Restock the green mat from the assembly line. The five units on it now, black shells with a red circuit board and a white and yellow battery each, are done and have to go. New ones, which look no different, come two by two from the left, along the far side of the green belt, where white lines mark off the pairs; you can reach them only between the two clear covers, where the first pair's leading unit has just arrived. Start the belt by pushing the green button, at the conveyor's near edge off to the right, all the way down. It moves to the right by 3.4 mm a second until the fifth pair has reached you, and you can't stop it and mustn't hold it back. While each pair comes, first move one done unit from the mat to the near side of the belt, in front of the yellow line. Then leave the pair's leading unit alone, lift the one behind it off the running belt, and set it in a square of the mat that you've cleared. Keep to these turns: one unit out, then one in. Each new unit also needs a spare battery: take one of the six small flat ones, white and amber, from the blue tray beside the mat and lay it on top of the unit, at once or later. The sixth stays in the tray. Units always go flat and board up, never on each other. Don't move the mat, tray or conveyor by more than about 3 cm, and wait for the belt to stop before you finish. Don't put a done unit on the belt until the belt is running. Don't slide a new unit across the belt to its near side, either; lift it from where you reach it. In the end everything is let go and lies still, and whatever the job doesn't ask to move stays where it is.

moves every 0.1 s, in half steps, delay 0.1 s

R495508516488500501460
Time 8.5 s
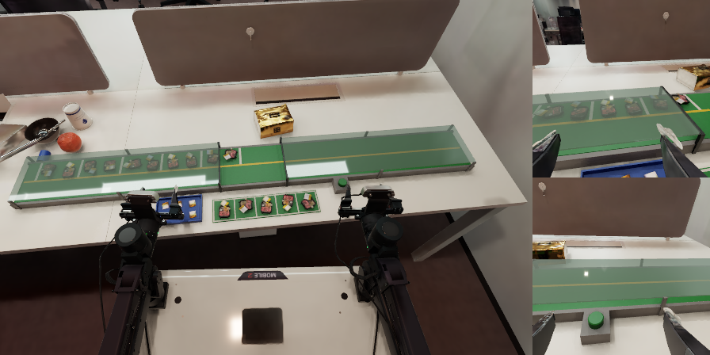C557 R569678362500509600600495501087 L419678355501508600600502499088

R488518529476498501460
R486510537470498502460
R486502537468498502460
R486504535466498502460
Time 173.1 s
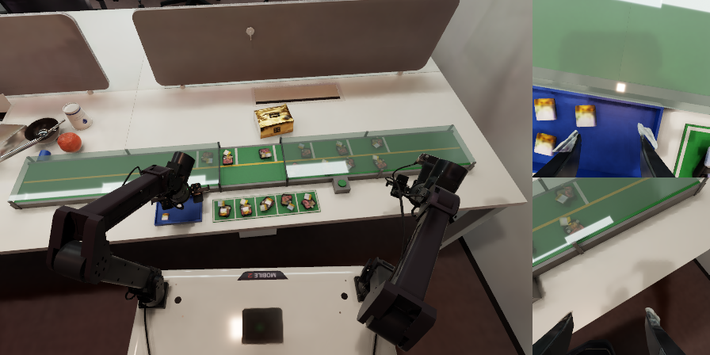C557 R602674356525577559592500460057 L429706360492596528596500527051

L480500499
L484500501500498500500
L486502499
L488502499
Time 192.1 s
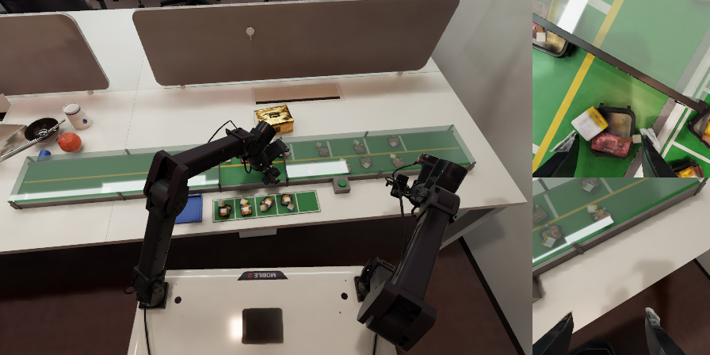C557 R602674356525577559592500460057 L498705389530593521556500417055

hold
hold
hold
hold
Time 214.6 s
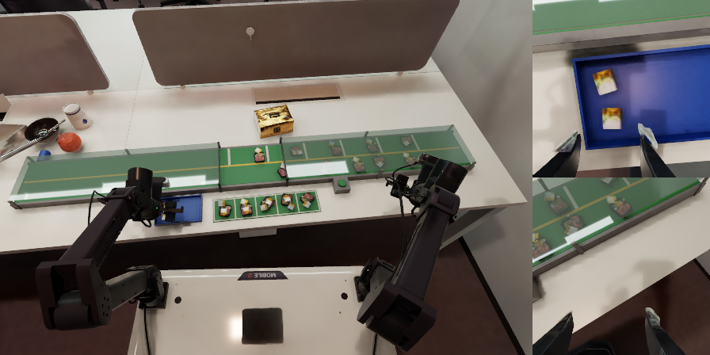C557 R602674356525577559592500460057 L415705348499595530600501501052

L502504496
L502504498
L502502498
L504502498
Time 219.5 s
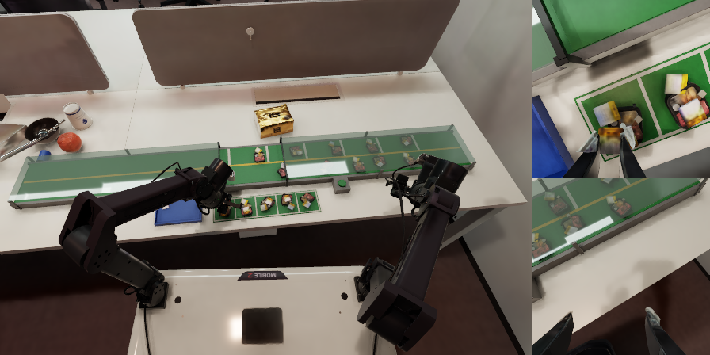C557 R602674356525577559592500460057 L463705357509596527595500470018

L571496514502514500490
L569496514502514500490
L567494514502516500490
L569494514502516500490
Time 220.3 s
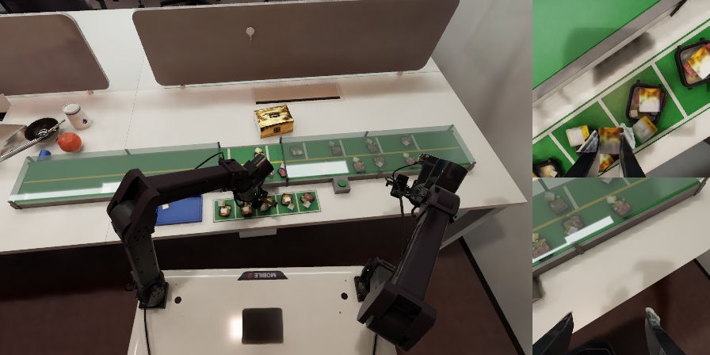C557 R602674356525577559592500460057 L489704362514596526588499453018

L570496508500516500490
L570496508500516500490
L572494508500516500490
L572494508500516502490
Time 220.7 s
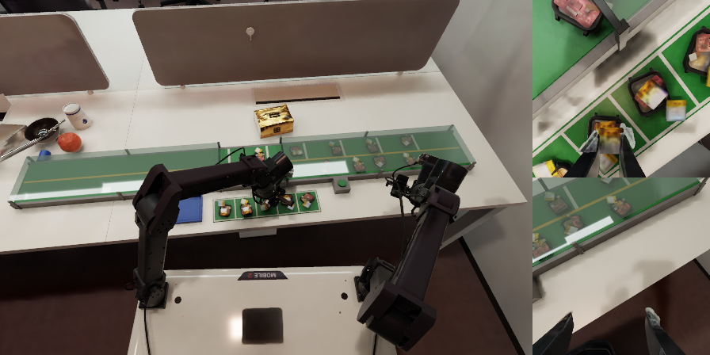C557 R602674356525577559592500460057 L505704365517595525582500443018

L570494508500516502490
L568494508500516502490
L568494506500514500490
L566494505498512500490
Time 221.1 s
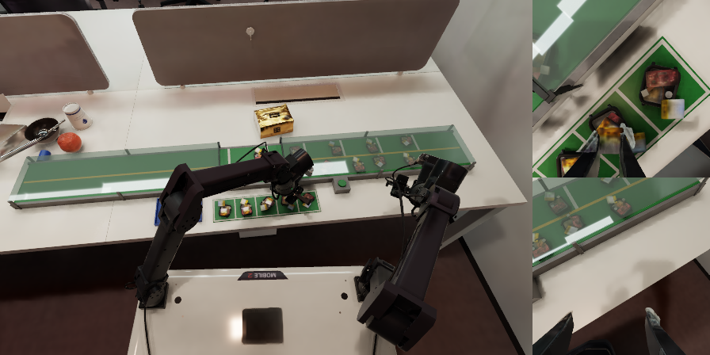C557 R602674356525577559592500460057 L517704367519595524578500437018

L542496500498508500490
L532498500498508502490
L534498504500508502490
L538498502500508500490
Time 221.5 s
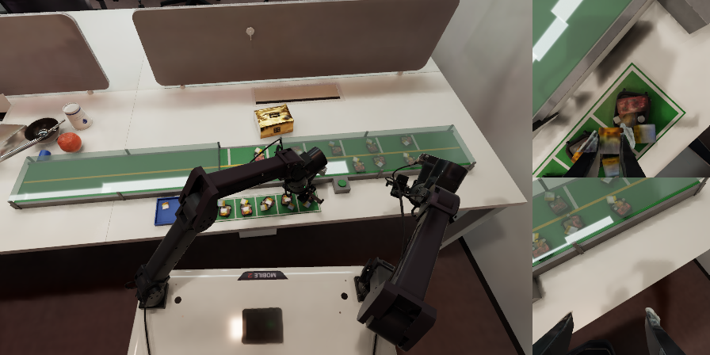C557 R602674356525577559592500460057 L526704369520595522574500433018

L530502500
L522504499
L516504499
L516502499
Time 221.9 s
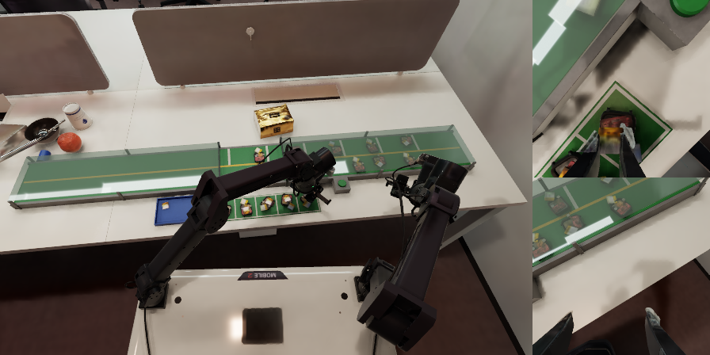C557 R602674356525577559592500460057 L531706370520596521573500431018

L512498499
L506502498
L502506498
L502510498
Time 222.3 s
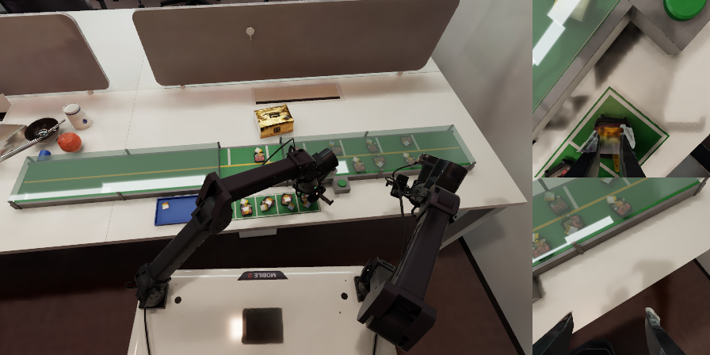C557 R602674356525577559592500460057 L533707370520596521572500431018

L504508498
hold
L504494500
L504494500
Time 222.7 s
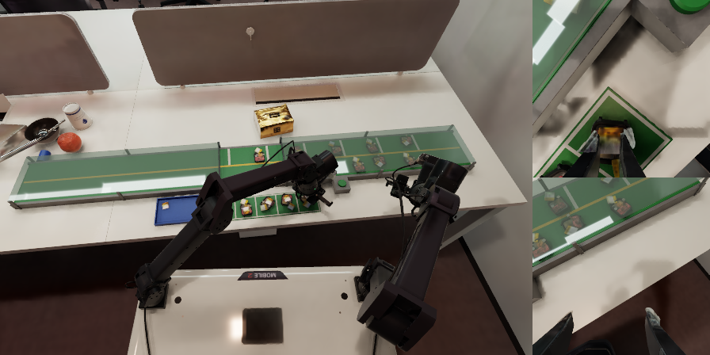C557 R602674356525577559592500460057 L533709369520596521572500431018

L504494500
L502494500
L502496500
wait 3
L500498500500502500514
L500498500500502500514
L500498500500502500511
hold
hold
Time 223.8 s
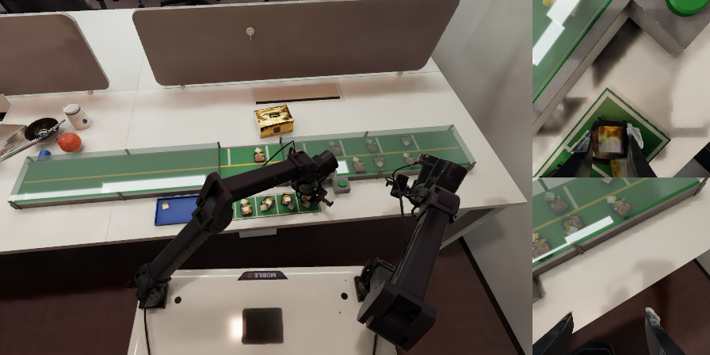C557 R602674356525577559592500460057 L533709369520596521572500431031

hold
L496476500500498500540
L494454498500498500540
L476442491502490498537
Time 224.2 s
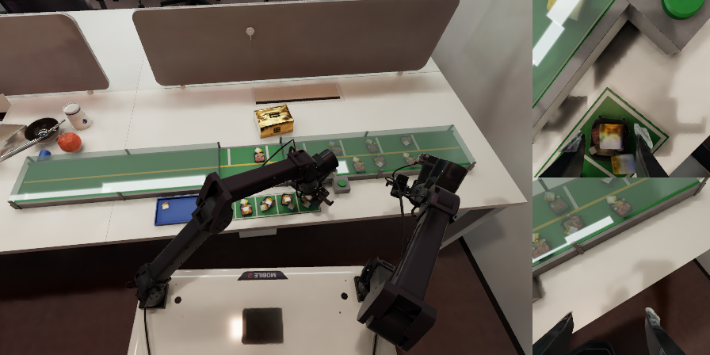C557 R602674356525577559592500460057 L533706370521596521572500430054

L461442484502484498519
L447452481504480496508
L439466481504478496500
L437474483506474496500
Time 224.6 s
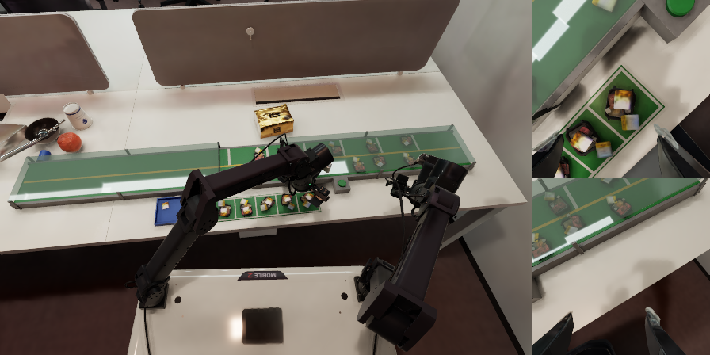C557 R602674356525577559592500460057 L526696366520595524577499437082

L437476483508472496500
L435476483508470494500
L435476481508470494500
L435476483508470496500
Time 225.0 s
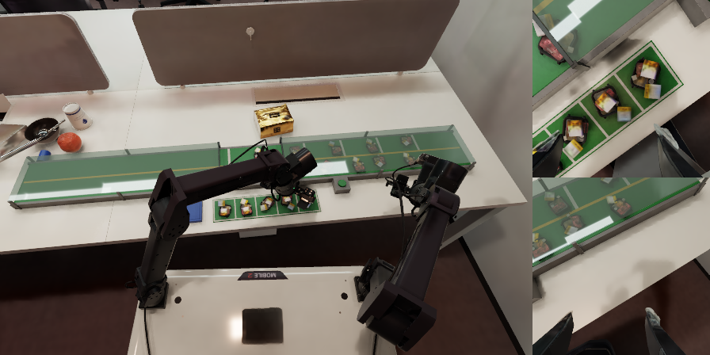C557 R602674356525577559592500460057 L511690360518593531588499452082

L435478483508470496500
L433480480508470496500
L433480480508468498500
L433478480508470498500
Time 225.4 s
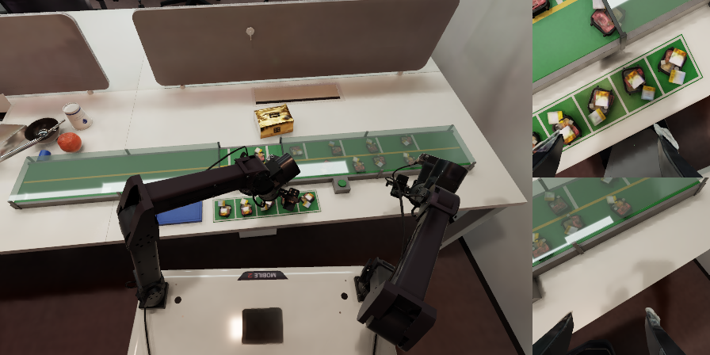C557 R602674356525577559592500460057 L500686357514592537594499466082

L429482478508470500500
L427482478506472502500
L435484483506476502500
L451492487504482502500
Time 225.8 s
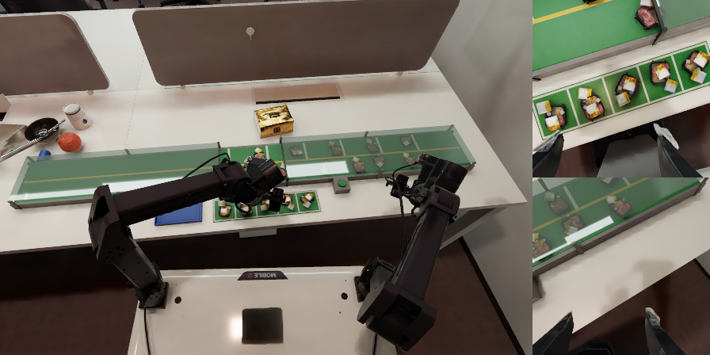C557 R602674356525577559592500460057 L488681352510590543598498481082

L460494490504486502500
L464496490504488504500
L466496492504490504500
L470498494502492504500
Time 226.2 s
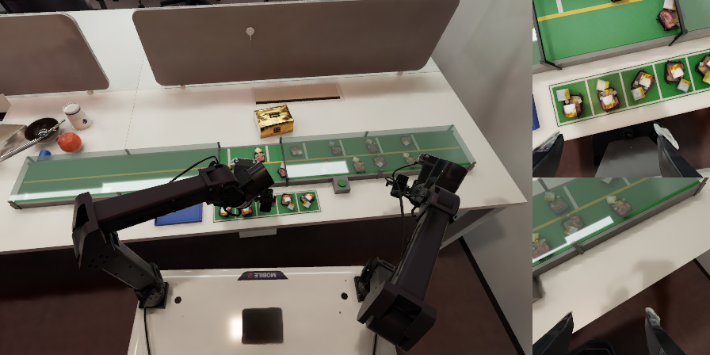C557 R602674356525577559592500460057 L481678349507589545599498489082

L474500497502494504500
L476500497502494504500
L478500497502494504500
L478500499502494504500
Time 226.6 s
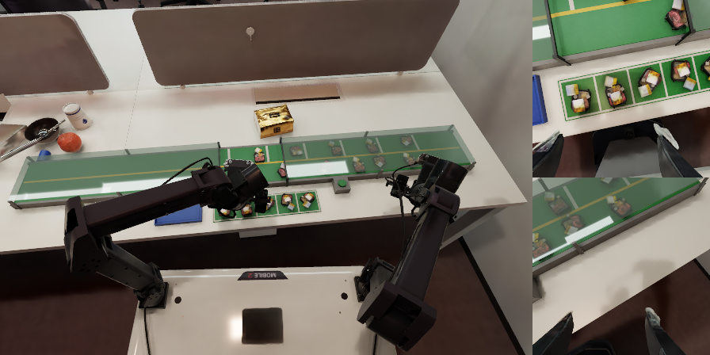C557 R602674356525577559592500460057 L478677348506589546600498491082

L478502499504494504500
L482502499502494504500
L486504503502496504500
L492504504502496504500
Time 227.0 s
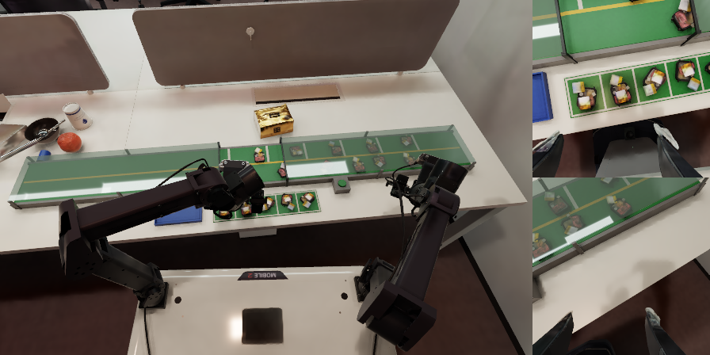C557 R602674356525577559592500460057 L476677347505589546600498493082

L494504504
L494504504
L494504504
L494504504
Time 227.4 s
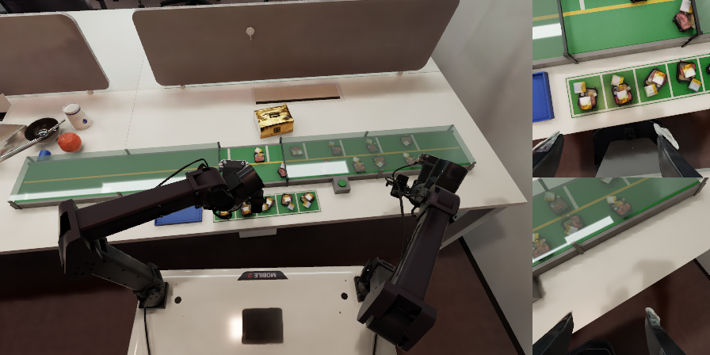C557 R602674356525577559592500460057 L476676348504588547600498494082

L496504502
L498504500
hold
hold
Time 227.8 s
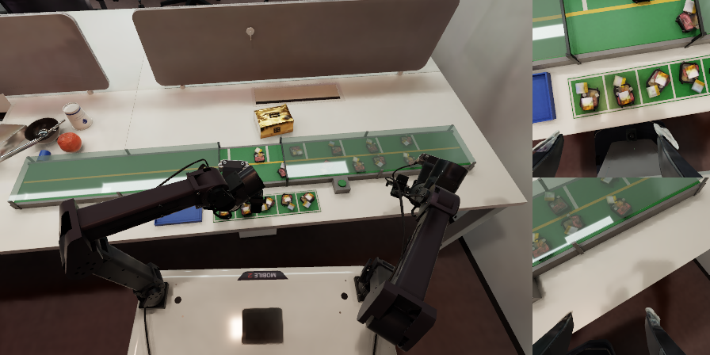C557 R602674356525577559592500460057 L475677348503588547600499494082

hold
hold
hold
hold
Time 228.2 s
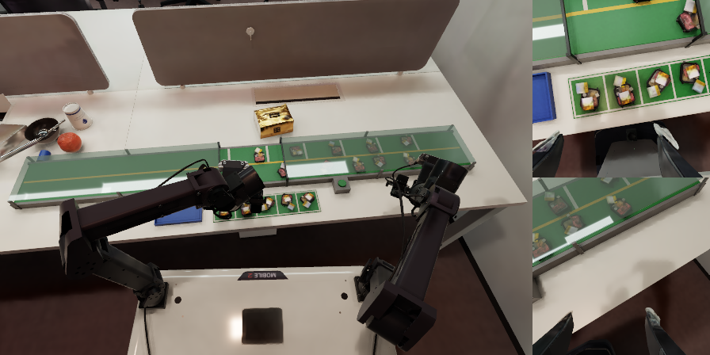C557 R602674356525577559592500460057 L475677348503588547600499495082

hold
hold
hold
hold
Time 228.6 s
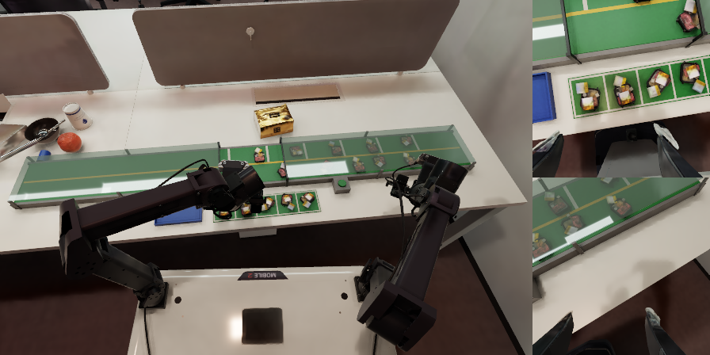C557 R602674356525577559592500460057 L475677348503588547600499495082

hold
hold
hold
hold
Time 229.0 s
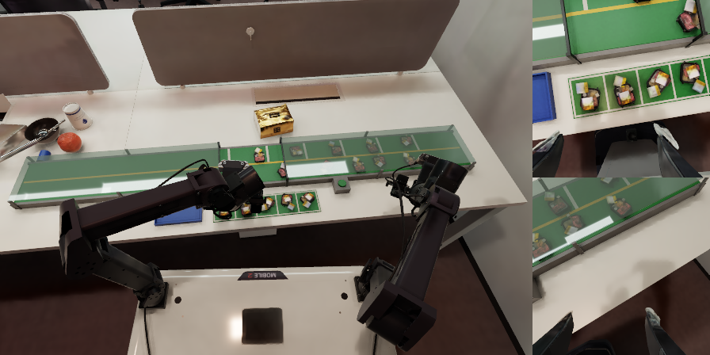C557 R602674356525577559592500460057 L475677348503588547600499495082

done
